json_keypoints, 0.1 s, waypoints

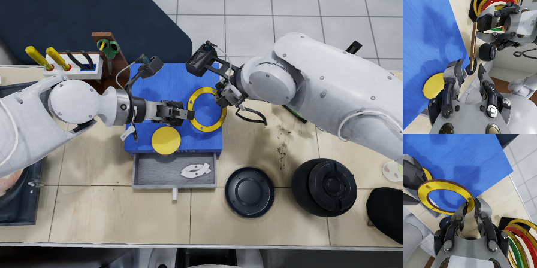R 507 -7 184, 22 37 -90, 82 -58 -3, 16. L 446 78 204, 13 -81 -57, -25 -58 77, 30. Camera 240 37 753, 28 0 -96, 1 -100 0
{"right": {"points": [480.1, -51.6, 292.3, 491.9, 3.3, 184.7, 521.5, -17.5, 183.4]}, "left": {"points": [429.8, 175.2, 271.5, 439.6, 63.0, 223.1, 452.4, 92.1, 184.1]}}

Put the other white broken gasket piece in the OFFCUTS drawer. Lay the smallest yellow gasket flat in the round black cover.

{"right": {"points": [480.0, -50.3, 293.0, 498.5, 0.6, 185.4, 514.8, -11.1, 184.6]}, "left": {"points": [425.0, 192.2, 281.2, 434.7, 79.9, 232.9, 447.6, 109.2, 193.9]}}
